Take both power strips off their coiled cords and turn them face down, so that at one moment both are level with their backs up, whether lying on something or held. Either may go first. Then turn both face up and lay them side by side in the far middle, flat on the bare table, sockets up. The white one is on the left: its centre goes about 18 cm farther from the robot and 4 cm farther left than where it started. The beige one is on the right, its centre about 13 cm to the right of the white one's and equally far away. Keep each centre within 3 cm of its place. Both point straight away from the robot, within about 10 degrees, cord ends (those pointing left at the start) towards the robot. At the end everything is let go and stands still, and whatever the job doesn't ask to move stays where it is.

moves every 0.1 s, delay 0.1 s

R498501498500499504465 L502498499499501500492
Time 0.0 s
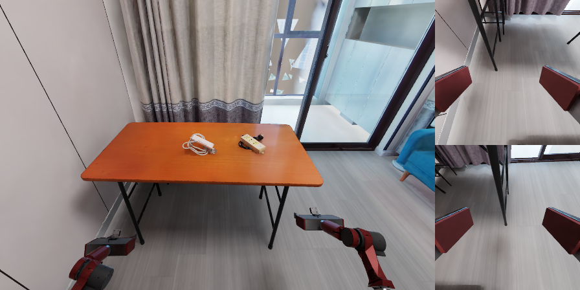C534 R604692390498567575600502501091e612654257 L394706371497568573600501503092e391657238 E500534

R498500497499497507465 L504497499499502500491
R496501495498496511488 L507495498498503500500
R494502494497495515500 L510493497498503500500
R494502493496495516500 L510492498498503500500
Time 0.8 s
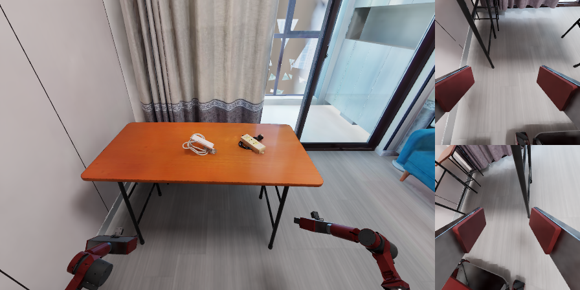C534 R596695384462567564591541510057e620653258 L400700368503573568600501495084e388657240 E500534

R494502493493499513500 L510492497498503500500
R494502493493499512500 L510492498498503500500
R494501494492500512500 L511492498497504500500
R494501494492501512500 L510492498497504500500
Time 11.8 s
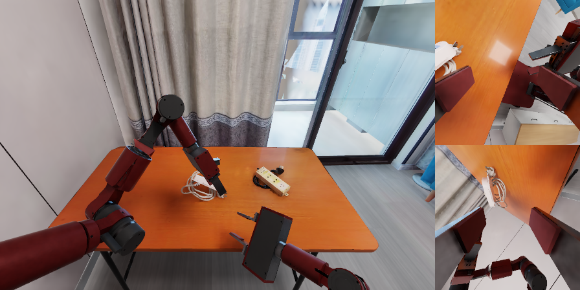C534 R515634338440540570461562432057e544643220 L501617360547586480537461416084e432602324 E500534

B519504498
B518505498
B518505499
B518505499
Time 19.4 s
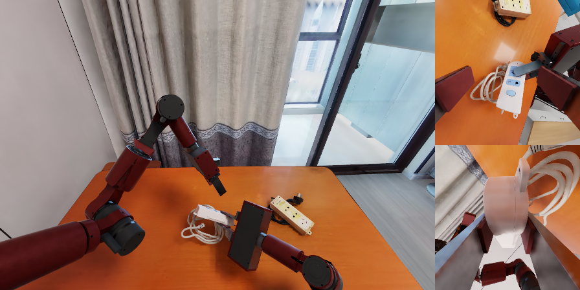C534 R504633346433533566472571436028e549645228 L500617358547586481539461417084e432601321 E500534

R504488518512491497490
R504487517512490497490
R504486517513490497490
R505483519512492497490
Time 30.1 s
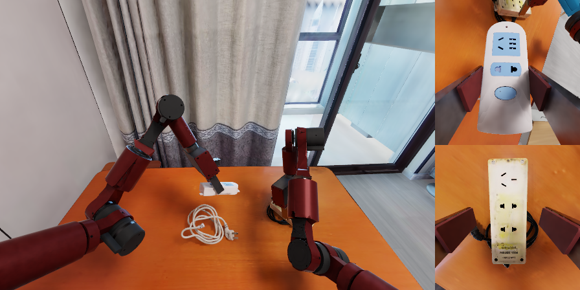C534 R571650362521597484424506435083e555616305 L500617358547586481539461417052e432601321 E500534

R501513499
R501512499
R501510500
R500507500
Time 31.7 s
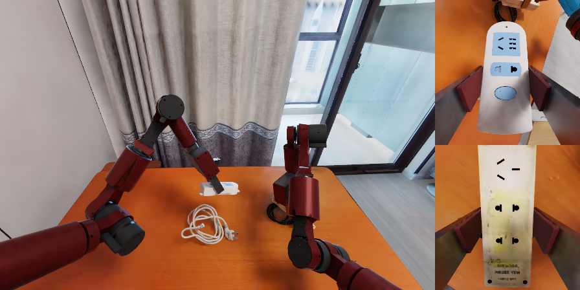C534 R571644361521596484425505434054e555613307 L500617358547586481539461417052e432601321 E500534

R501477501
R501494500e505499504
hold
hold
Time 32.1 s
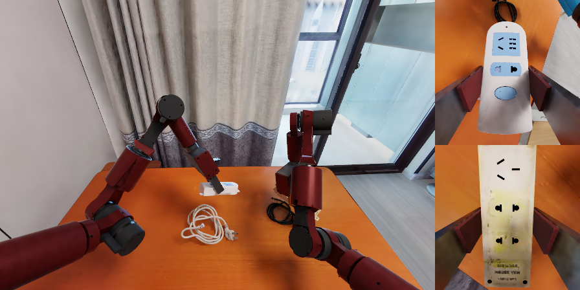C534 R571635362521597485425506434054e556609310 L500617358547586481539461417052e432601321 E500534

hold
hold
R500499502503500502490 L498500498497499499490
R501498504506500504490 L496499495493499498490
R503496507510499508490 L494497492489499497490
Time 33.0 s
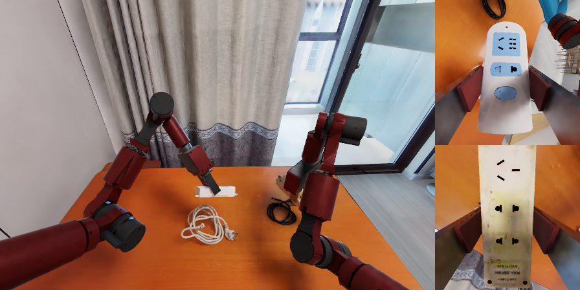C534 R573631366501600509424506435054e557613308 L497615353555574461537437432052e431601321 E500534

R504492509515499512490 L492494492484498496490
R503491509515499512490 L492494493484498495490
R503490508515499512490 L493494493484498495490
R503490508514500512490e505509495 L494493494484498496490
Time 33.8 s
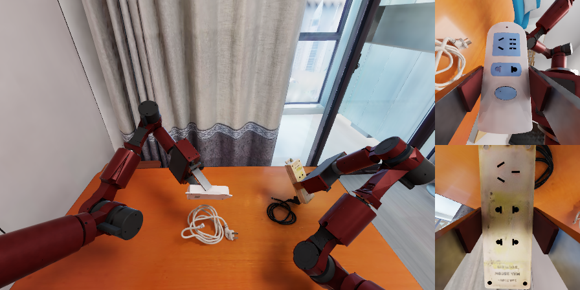C534 R575623374467581548423506437054e558619304 L491609348565542437530409471052e428601322 E500534

R501487507514499512490 L495492498484499496490
R501487507514500512490 L495491499484499495490
R501486507515500512490 L495490500484498495490
R500485506515499512490 L495490501484498496490
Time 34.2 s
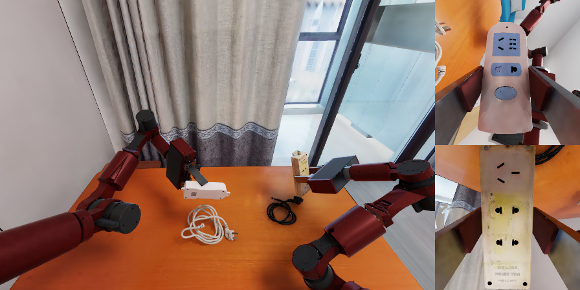C534 R576617377452558565422506437054e556620301 L489605347569518430523403498052e426600322 E500534

R500484506515499512490 L495489502484498496490
R500484505515499512490 L495489502484498495490
R500484505515499512490 L496490503484498495490
R500483505515500512490 L496489504484498496490
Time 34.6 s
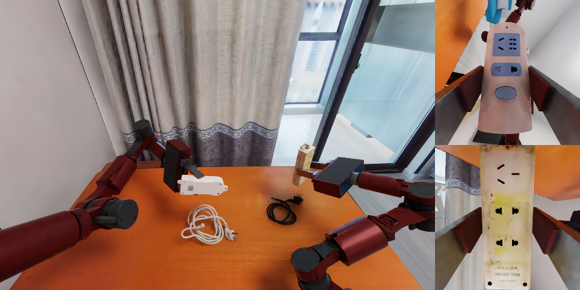C534 R576610380443536574422505438054e554620299 L487601347572499430517403519052e425601322 E500534

R499483505515500512490 L496489505484498496490
R498483505514499512490 L496489506485498495490
R499481504515499513490 L496488506484498495490
R499481504515499512490 L497488507484498496490
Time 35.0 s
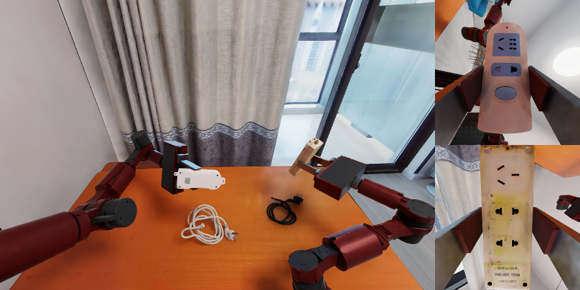C534 R576603382439507579421504438054e551619297 L485596349573478435510410542052e424603321 E500534

R499481504515499512490 L498489508484498495490
R498480503515499512490 L498488509484498495490
R498480503515499512490 L498488509484498496490
R498478503515499513490 L497487510484498495490
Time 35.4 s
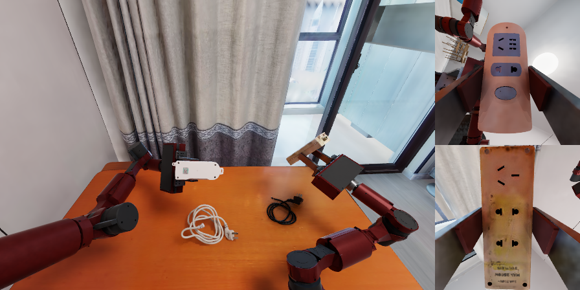C534 R575595383439478576422503438054e549618297 L484591353572458445504423564052e426608318 E500534

R498478503515500512490 L498487511484498495490
R497478502515500512490 L499487511484498495490
R497477502515499513490 L499486512484498495490
R497477502515499512490e498497501 L499486513484498495490
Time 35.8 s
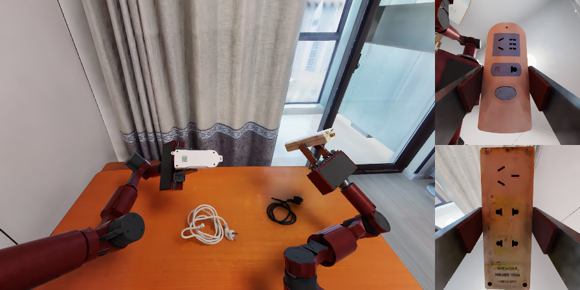C534 R574585385446448566421502438054e546614298 L483584359570440462496443582052e433615311 E500534

R498476502515499512490e499497501 L499486514484498495490
R498477501515499512490 L499486515484498495490
R497477501515499512490 L500486516484498495490
R496476501515499512490 L500486516484498496490e518509482
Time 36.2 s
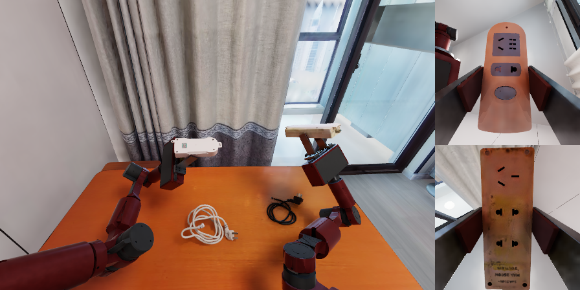C534 R573576386456428554422501438054e546612299 L483579365567429478491463592052e440619305 E500534

R497475500515499513490 L500484517484498496490e520507481
R496475500515499512490e501495504 L500486517484498495490
R496474500515500512490e503496505 L501485518484498495490
R497481500511500510490 L501488515488498497490
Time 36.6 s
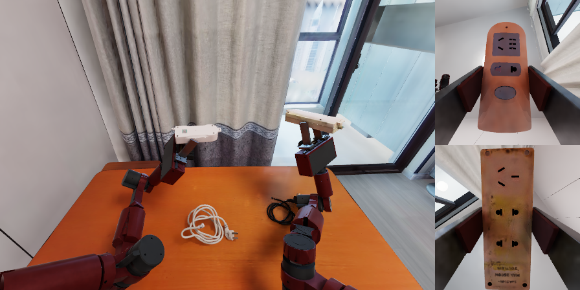C534 R571564386474409533422500437054e546608302 L483571373561421501486490599052e449621297 E500534

R498485500508499507490 L501492511491499498490
R499492499505499503490 L500495505495499498490
R500498499
hold
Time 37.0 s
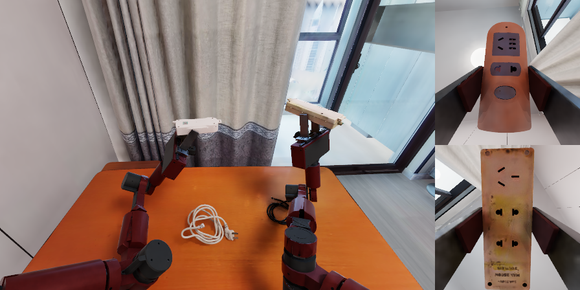C534 R570560386479406526423500436054e547606304 L483568376559420508484499599052e453620294 E500534

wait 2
R499502500501501498490 L501503500502500503490
R498504500501501495490 L501506500504500505490
R496507500503500491490 L501510501507500507490
R495511500504500489490 L502513501509500510490
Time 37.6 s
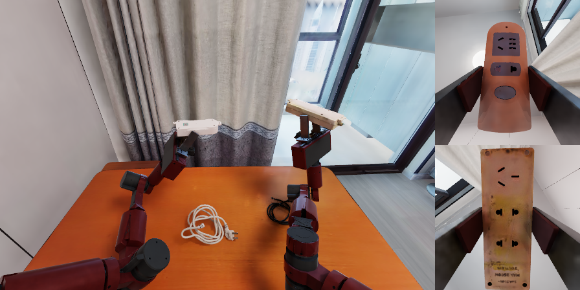C534 R570561386475406524422505437054e549607305 L483570377563422506483494598052e451621296 E500534

R496512500504500488490e525518504 L501513501509500511490
R495511500504500488490e526518503 L501513501509500511490
R495511501504500488490 L501513501509500511490
R495512500504500488490 L501513501509500511490
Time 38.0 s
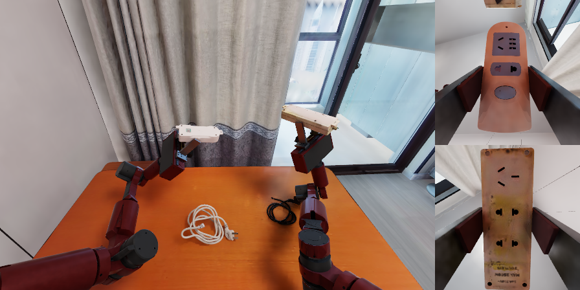C534 R567566386457412517425525438054e560614308 L484577377576435495486477596052e440620304 E500534

R496511500504500488490 L501514501509500511490
R495511501504500488490 L501514501509500511490
R495511501504500488490 L501513502510500512490
R495512500504500488490 L501513502510500512490
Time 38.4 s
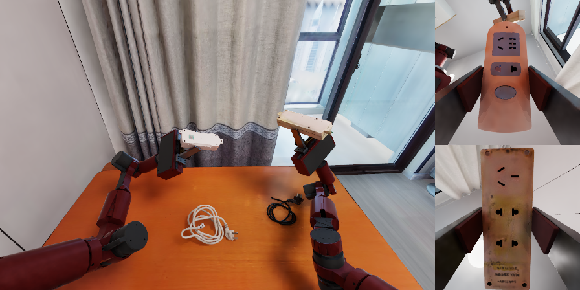C534 R565570386443419512430540440054e569616311 L485582377585448488491463592052e432618309 E500534

R495512500504500487490 L501513502510500511490
R495511501504500487490 L501514502509500511490
R495512501505500487490 L501514502509500512490
R495512500505500487490e522504503 L501514502510500512490
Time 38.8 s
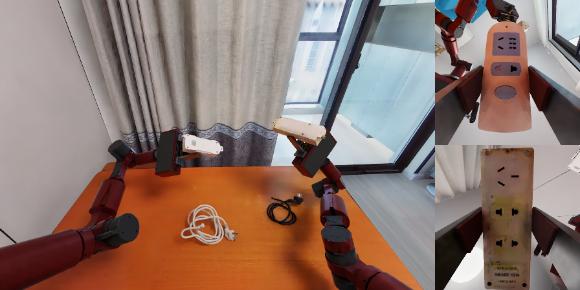C534 R562577386427432507441558444054e578618313 L485589378593468481499448585052e424614315 E500534

R495511500504500487490e520504502 L501513502510500512490
R495512501504501488490 L501513501510500511490
R496512501504501488490 L501514502510500511490
R495512501504500487490 L501514502509500512490
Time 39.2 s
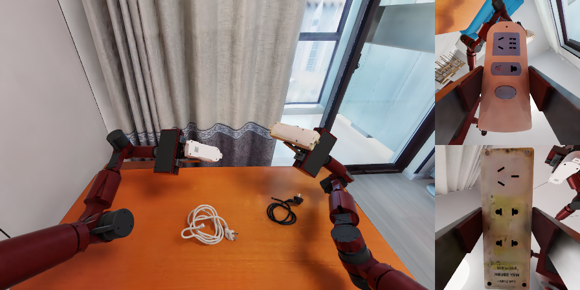C534 R560581386417445503451570449054e585618314 L486595379597486478508438578052e421611318 E500534

R495512501505500487490 L501513502510500512490
R495512501505500487490 L501513502510500512490
R495512501504500487490 L501514502510500512490
R496511501504500487490 L502514502510500511490
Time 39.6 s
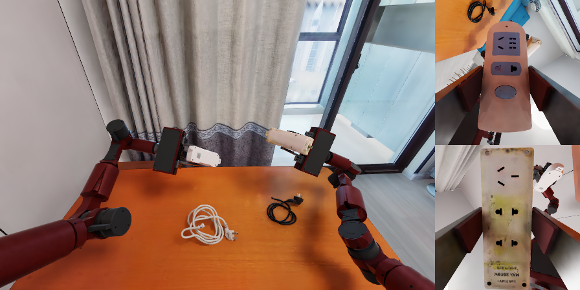C534 R557586386408462500466582454054e591617316 L487601380597507478521430568052e418609319 E500534

R495512501504500487490 L502514503510500512490
R495512501504500487490 L501514503510500512490
R495512501505500487490 L500514502510500512490
R496512501505500487490 L501514502510500512490
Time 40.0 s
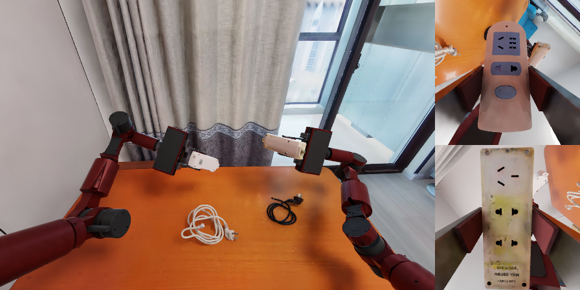C534 R554592386402483498485591461054e594615318 L487608380593530480536425555052e418608320 E500534

R495512501504500487490 L501514503510500512490
R495512501505501487490 L501514503510500512490
R495512501505500486490 L501514502511500512490
R495512502504500486490e507499502 L501514502511500512490
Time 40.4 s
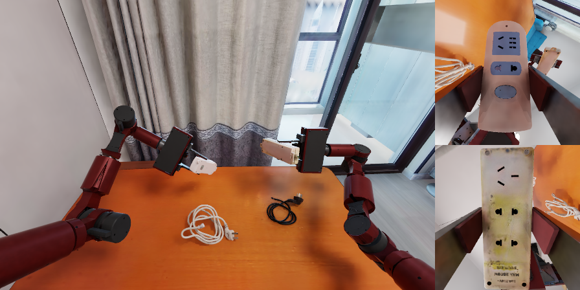C534 R552598387400503497504595468054e596614319 L487614382586550487550425544052e418608320 E500534

R496511502505500487490e506500501 L501514502510500512490
R496512502505500487490 L501513502510500512490
R495512502505501487490 L501514503510500512490
R495512501505501487490 L501514503510500512490
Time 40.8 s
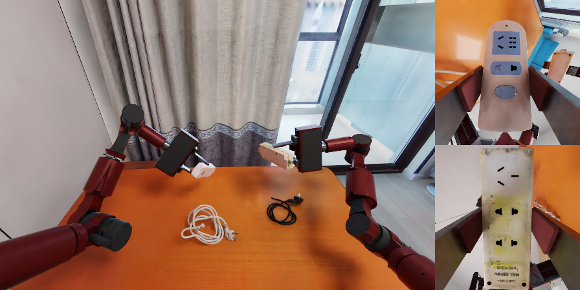C534 R550602387402521498520594474054e597613320 L487619383576564494562429534052e419610320 E500534

R495512501504500487490 L500514502510500512490
R495512502504500486490 L501514502511500512490
R495511502505500486490 L501514503511500512490
R496511502505500487490 L500514502510500512490
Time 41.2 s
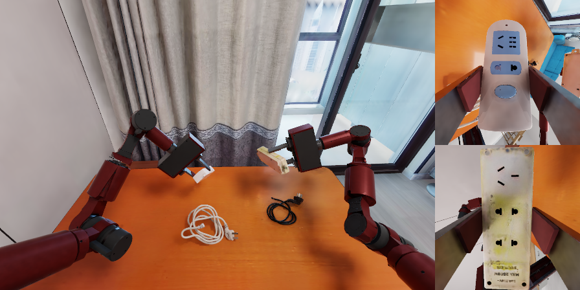C534 R548609388409542501541589481054e596613320 L487626384561579507576439522052e420612318 E500534

R496512502505500487490 L500514502510500512490
R495512502505500487490 L501514502510500512490
R495511502504500487490 L501513502510500512490
R496511502504500487490 L500513502510500511490
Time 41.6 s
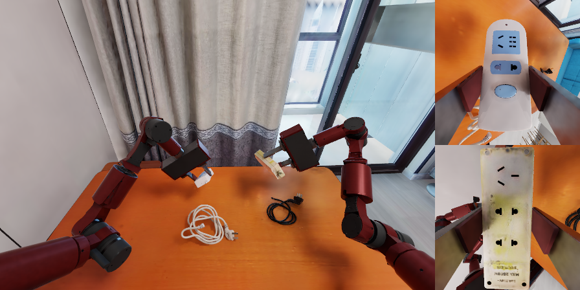C534 R546614389419559504558580487054e594613321 L487632385546587520586451514052e422615317 E500534

R496511502505501487490 L500513502510500511490
R496511502505501487490 L500514502510500512490
R495511502505500487490 L500514502510500512490
R495512503505500486490 L500514502510499512490
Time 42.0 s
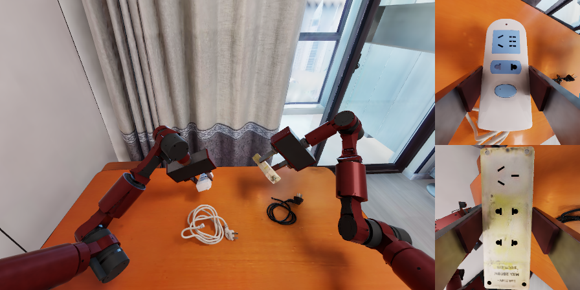C534 R545618389431572509571570492054e592613321 L487637386532589532593464508052e422617315 E500534

R496511503504500487490 L500513502510500512490
R496511502504500487490 L500513502510500512490
R496511502505500487490 L500513502510500512490
R495511502505500487490 L500513502510500512490
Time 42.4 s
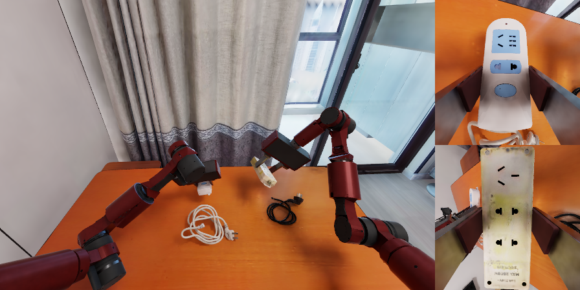C534 R543624390449584515585552497054e589613321 L487643387514587547598482504052e424620313 E500534

R496510502505500487490 L500513501510500512490e511511489
R496510502504500488490 L499512501510500511490e513513486
R497506502503500492490 L501508500506500507490
R498505501503500493490e488501497 L500508500502500503490
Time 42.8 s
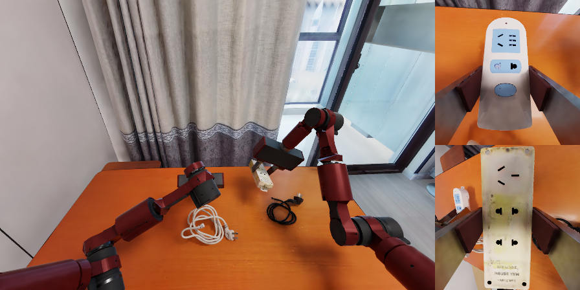C534 R541628391462590520592539500054e586613320 L487647388501582557600496503052e427624309 E500534

R498507502503500492490e486501497 L500509500
R497507501503500492490 L500509500501500502490e511511486
R498504501502500495490 L500505500e514511485
R498504501501500495490 L502505499
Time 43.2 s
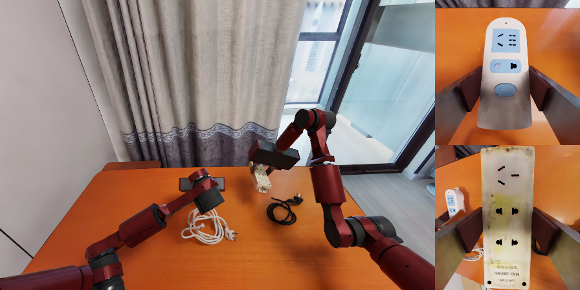C534 R540629392472593525596529502054e582613319 L487651388498581559600500503052e429626307 E500534

R498505501502501494490 L501506500
R498505501502500494490 L500507500
R498504501502500494490e488501496 L500506500e506507491
R499504501502500495490e486502495 L500505500e508507489
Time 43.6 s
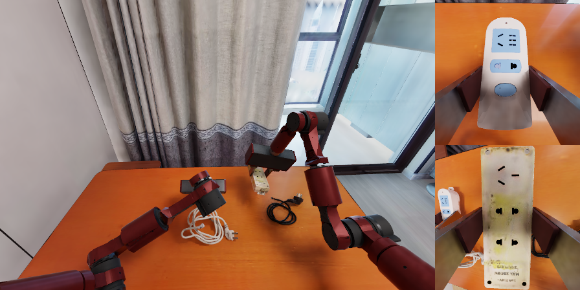C534 R540632392480594527598520502054e580614319 L487653388499581559600500503052e431628304 E500534

R498504501501500496490 L501505500
R498503501501500496490 L501504500
R499503501502500497490 L501503500
R499503500501500497490 L500503500
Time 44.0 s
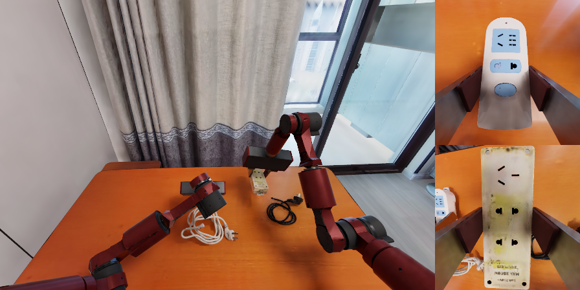C534 R539633393486594530599514503054e576614317 L487655388499581559600500503052e433630302 E500534

R499502500501500497490 L500503500e505505493
R499501501501500497490e490501496 L500503500e506505492
R499502501501501497490e488501495 L501503499
R498502500501500498490 L500503500
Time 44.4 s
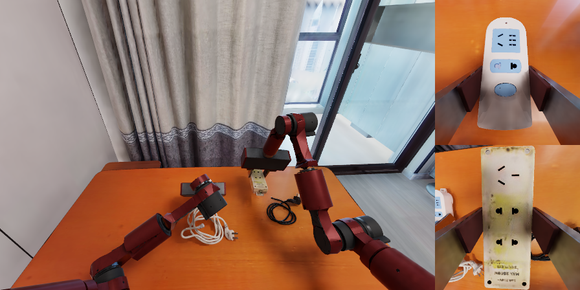C534 R539634393491594532600509503054e574614317 L487656388499581559600500503052e434631300 E500534

R499502500501500498490 L500502500
R500502501501500497490 L500502500
R499503501501500497490 L500503500
R499502501501500497490e491501496 L500503500e503503494
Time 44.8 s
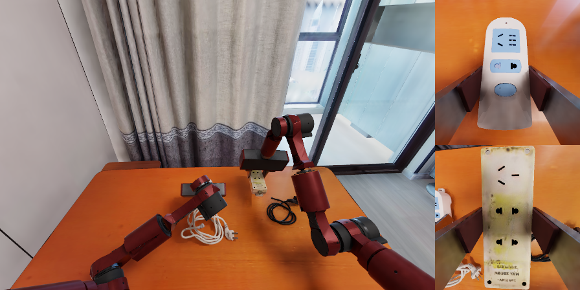C534 R539635393494594533600505503054e572614316 L487657388499581559600499503052e434631299 E500534

R499502500e489501495 L500502500e504503494
R498502500501500498490 L501503499
R499502501501500497490 L501503500
hold
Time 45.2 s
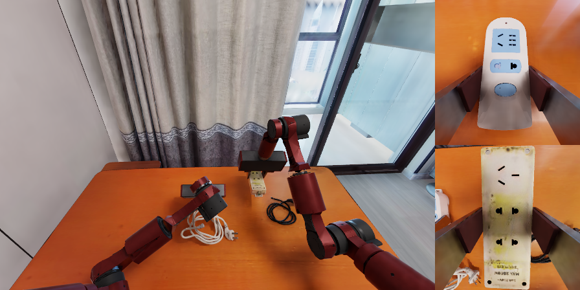C534 R538636393497594534600502503054e570615314 L487658388499581559600500503052e435632298 E500534

hold
hold
hold
hold
L500500500500500500523
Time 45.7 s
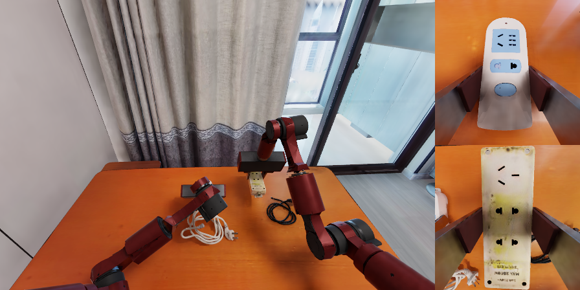C534 R538636393498594534600501503054e569615314 L487659388499581559600500503052e435632298 E500534

L500500500500500500523
L500500500500500500514
hold
hold
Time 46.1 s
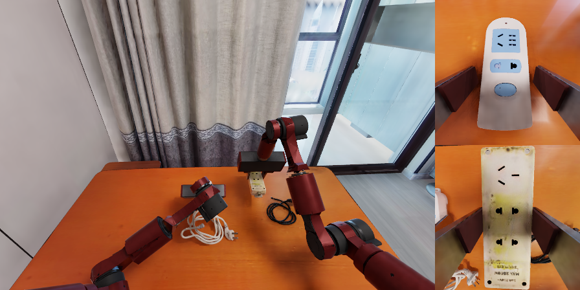C534 R538636393498594534600501503054e569615314 L487659388499581559600500503074e435632298 E500534

hold
R498503500 L498495500500500500509
R496505500 L497489499500500500509
R494506499 L497488499
R493506499 L496488500
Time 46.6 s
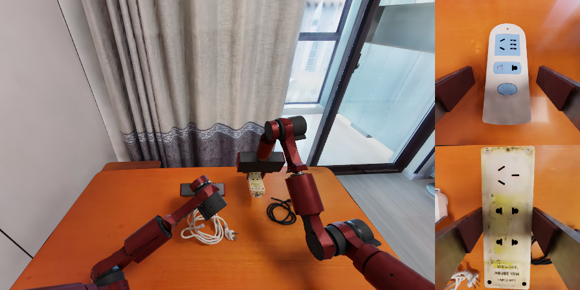C534 R537637394498594535600501503054e568615314 L486656388499580559600499503083e435632298 E500534

R492507500e489502494 L496488499
R492507500e488502493 L496488499
R491507499 L495489499
R491507499 L495489498
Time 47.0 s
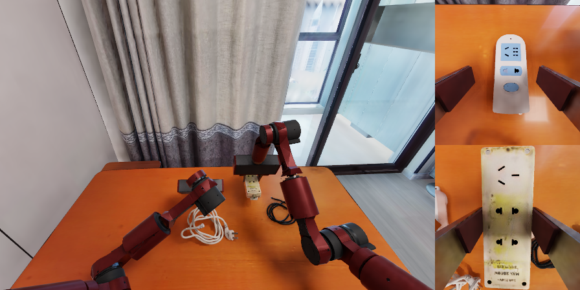C534 R533640393499594535600500503054e565616312 L485650388499580559600499503083e435631300 E500534

R491506500 L495489497
R491507500 L495489497
R490508500 L495489497
R490508499e488500494 L494489497
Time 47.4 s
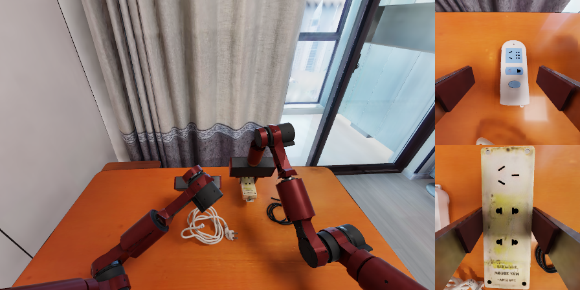C534 R530643393498594535600501503054e563616310 L483646387499580559600499503083e434630300 E500534

R490508499e487500493 L494490497
R489508499 L494491496
R490508500 L493491496
R491508500 L494491496
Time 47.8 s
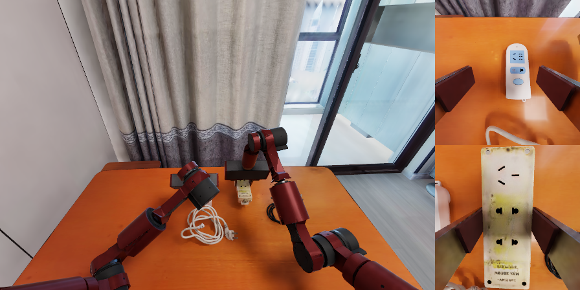C534 R526646393499594535600500503054e559617308 L480642385499580559600499503083e434630301 E500534

R495505499 L497494498
R496505499 L497495498
R495507500 L495494497
R494506500e492499495 L495494497
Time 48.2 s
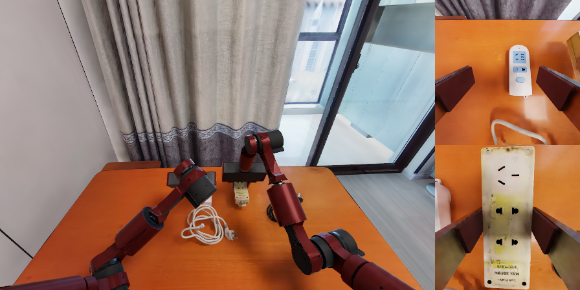C534 R523649393498594535600501503054e558617307 L479639384499580559600499503083e433630301 E500534

R496505500e492499495 L496495497e502501497
R496506499 L497495498e503501497
R497506500 L497495498
R497505500 L497495498
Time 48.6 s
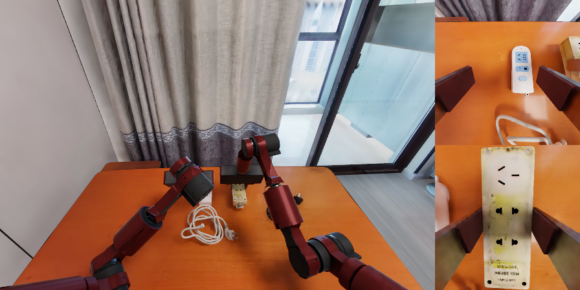C534 R521652393499594535600500503054e556617306 L477637383499581559600499503083e434630301 E500534

R498504500 L498496498
R498504500 L498496498
R498504500 L497496499
R499503500 L498497499
